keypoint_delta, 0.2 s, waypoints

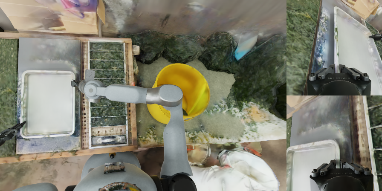R -254 906 416, -53 72 44, 84 50 21, 13. L -500 979 170, 42 42 81, 80 -59 -11, 13. Camera 1106, 18 91 36, 98 -19 0

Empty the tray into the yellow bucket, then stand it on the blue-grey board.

R499505500512507503489494498 L501506501489508502511492499
